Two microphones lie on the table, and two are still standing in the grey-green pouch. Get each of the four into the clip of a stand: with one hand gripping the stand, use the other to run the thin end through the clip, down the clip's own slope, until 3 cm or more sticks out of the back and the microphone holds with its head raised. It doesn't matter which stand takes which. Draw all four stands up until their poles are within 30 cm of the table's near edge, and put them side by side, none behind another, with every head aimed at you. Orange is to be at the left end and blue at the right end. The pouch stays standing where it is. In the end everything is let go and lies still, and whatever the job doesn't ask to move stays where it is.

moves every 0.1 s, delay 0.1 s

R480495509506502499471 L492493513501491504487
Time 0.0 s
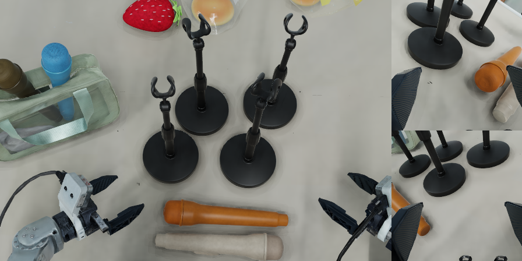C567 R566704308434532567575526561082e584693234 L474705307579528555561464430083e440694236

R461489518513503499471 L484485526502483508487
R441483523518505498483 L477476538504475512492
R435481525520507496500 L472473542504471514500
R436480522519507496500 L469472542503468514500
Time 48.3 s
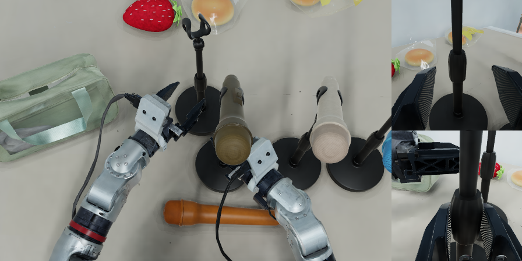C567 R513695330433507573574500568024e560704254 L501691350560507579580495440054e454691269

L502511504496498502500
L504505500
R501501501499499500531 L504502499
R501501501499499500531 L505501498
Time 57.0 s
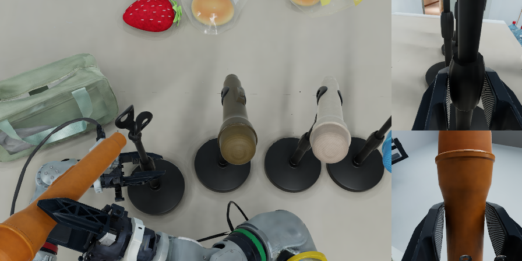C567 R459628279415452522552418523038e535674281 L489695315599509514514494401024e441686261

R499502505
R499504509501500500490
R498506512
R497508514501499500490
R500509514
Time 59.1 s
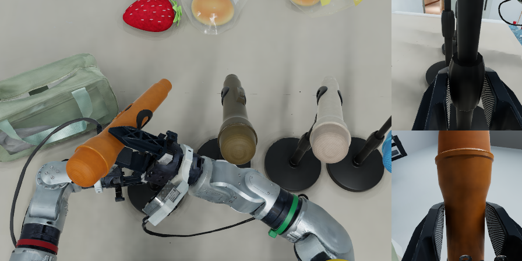C567 R473645307415449516553418521038e552680279 L489695315599509514515494401024e441686261

R502508511496503498490
R500505507496503498490
R498503503496503498490
R498502504496503498490
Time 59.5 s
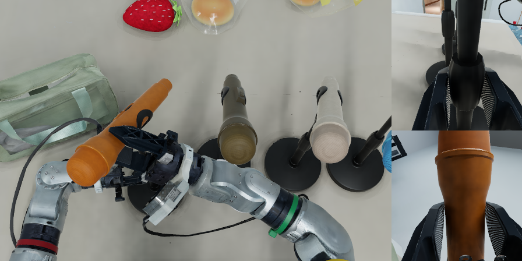C567 R473645308415450517553418521038e552681279 L489695315599509514515494401024e441686261

R499503503497502498490
R500503503497501499490
R500503503
R500503504
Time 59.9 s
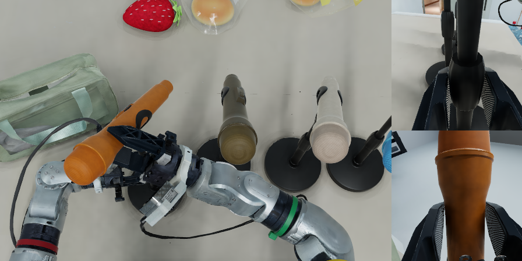C567 R473645307415450518553418521038e553681279 L489695315599509514515494401024e441686261

R500503504
R500503504
R500503503
R500503503
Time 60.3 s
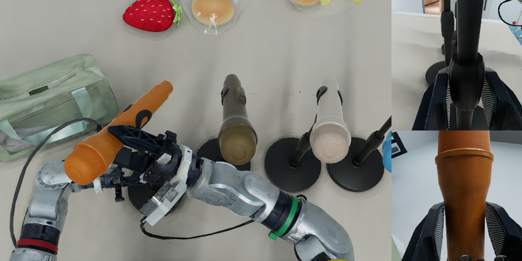C567 R473645308415450519553418522038e553681279 L489695315599509514515494401024e441686261

R500502502
R500502502
R500502502
R500502502
R500502501
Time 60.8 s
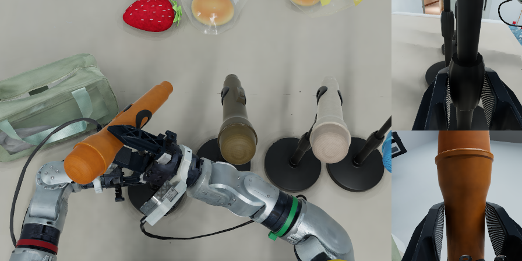C567 R473645308415450519553418522038e553681279 L489695315599509514515494401024e441686261

R500502502
R500502502
R500502501
R500502501
R500502501
R500502501500500499524
R500502501500500499524
R500501500500500500521
R500493493503498503500 L498503500
R500491492503497503500 L498504501497499501490
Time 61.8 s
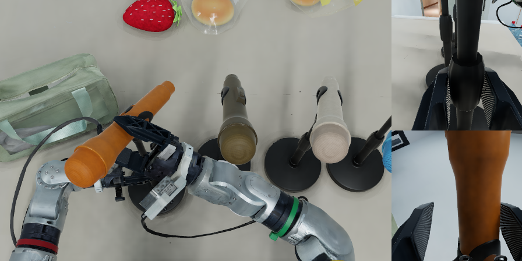C567 R473649311414454524551417523061e553681279 L490694315599508513514496401024e441686261

R499491491503497502500 L499504501
R499493492503498502500 L499504501
R503497493 L499503500
R508500495 L499503500
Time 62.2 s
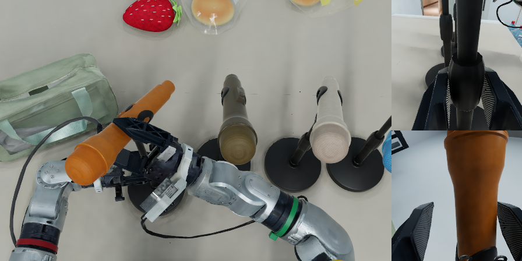C567 R473647309415452522552418522061e554682278 L489694315599509513514495401024e441686261

R522510494 L499502500
R535518493 L500502499
R543528482 L500498505501494500490
R543532471 L499494510502488501490
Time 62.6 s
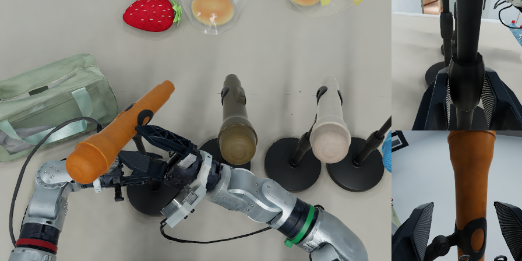C567 R484655308415453523552417522061e562685274 L489695315598510515516494401024e441686260

R531524470502497501500 L498492520502478501490
R520514476502497501500 L498492528502470500490
R509504487 L498494530502467500490
R504502494 L497494530502466500490
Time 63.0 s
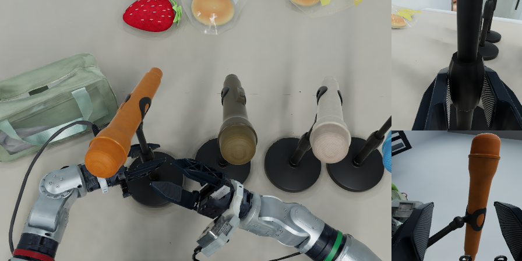C567 R492662299415452521552417522061e571690267 L489695323588513545546495411024e439686256

R501499498 L496493526502470500490
L497493521502475499490
L497498513502484500490
L498503507502491500490
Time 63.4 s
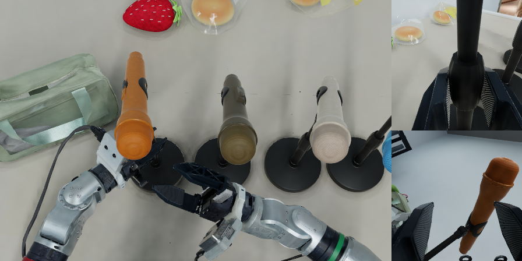C567 R492662299415452520552417522061e571690266 L488695331570513570571495430024e439688254

L499503503502496500490
hold
hold
hold
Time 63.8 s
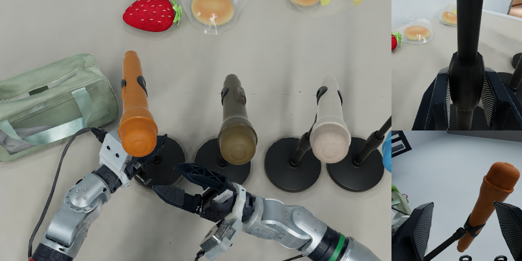C567 R492662299415452520552417522061e571690266 L488696332568512572573495432024e440690253

L500500500502500501530
L500500500501500501530
L500501500500500501525
L500504500499500501506
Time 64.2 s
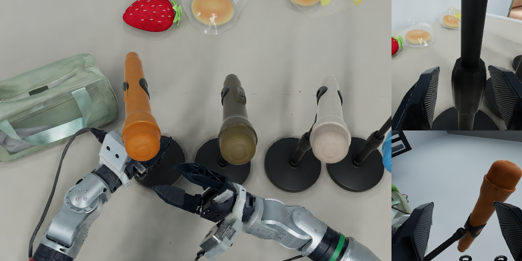C567 R492662299415452520552417522061e571690266 L488695332568510573573496432052e440690253

L500503500
L500502500
hold
L496501496
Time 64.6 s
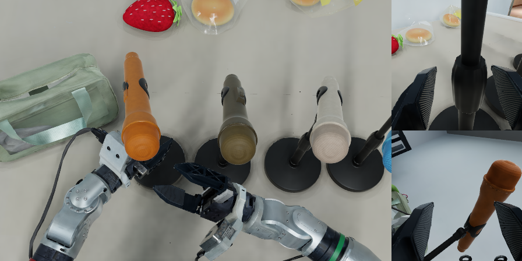C567 R492662299415452520552417522061e571690266 L488695332568511573574497432053e440690253

L493500492
L481497478
L472491466
L462489460
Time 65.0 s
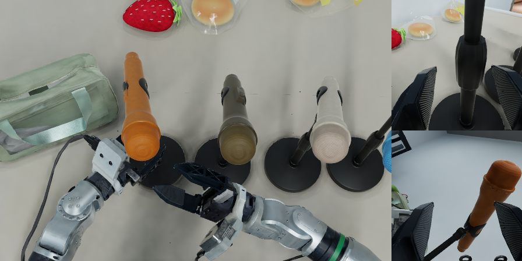C567 R492662299415452520552417522061e571690266 L481698326566515573575497433053e437687246

L458486461503501497500
L468486475504501498500
L481487488505500498500
L492491498503500499500
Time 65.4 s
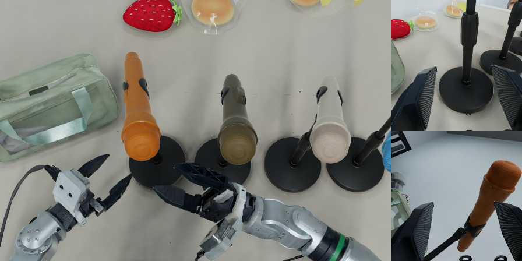C567 R492662299415452520552417522061e571690266 L470695316567512573574497432053e433682235

L495497499
L497500499
L497500499
L497501499
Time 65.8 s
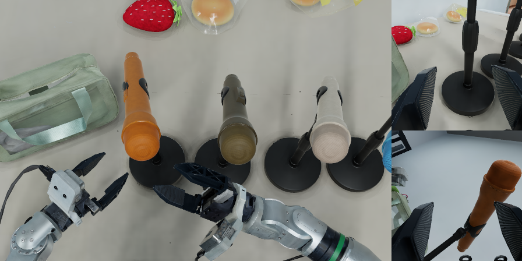C567 R492662299415452520552417522061e571690266 L469694316568511573573497432053e432682235

L498501499
hold
hold
hold
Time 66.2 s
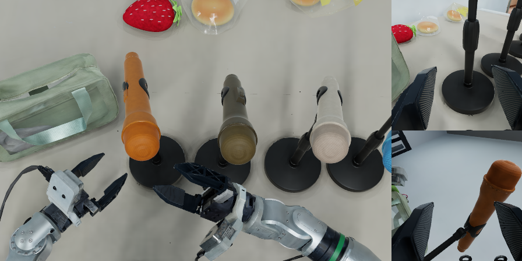C567 R492662299415452520552417522061e571690266 L468694315567511573574496433053e432682235

hold
hold
hold
hold
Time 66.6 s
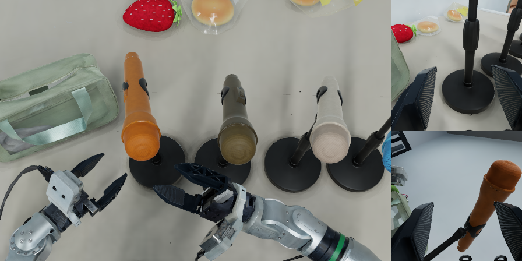C567 R492662299415452520552417522061e571690266 L468694315567511573574496433053e432682235

hold
hold
hold
hold
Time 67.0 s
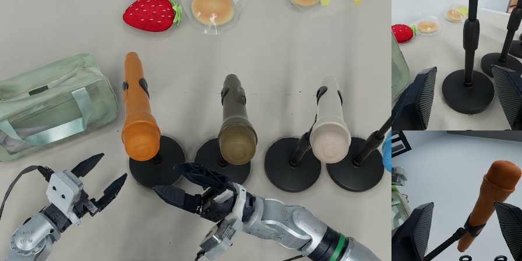C567 R492662299415452520552417522061e571690266 L468694315567511573574496433053e432682234

hold
hold
hold
hold
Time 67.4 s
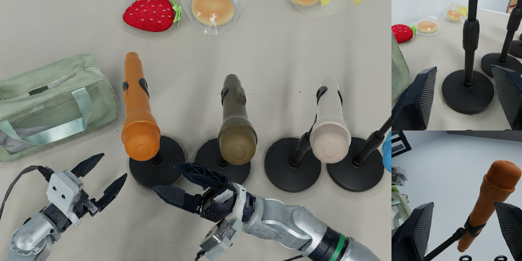C567 R492662299415452520552417522061e571690266 L468694315567511573574497432053e432682234

done
